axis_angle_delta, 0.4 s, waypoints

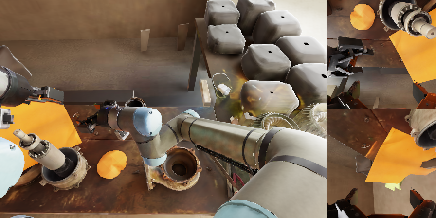R 424 329 265, 37 82 -44, -88 46 10, 87. L 364 380 414, 47 3 -88, -3 100 1, 88. Camera 42 38 815, 60 1 -80, 2 -100 0

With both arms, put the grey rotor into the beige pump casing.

right position: -15.8 3.7 4.4; rotation: 0.60 -0.47 0.65 23.9; gripper: 8.7
left position: -0.9 0.8 0.0; rotation: -0.12 -0.19 -0.97 5.1
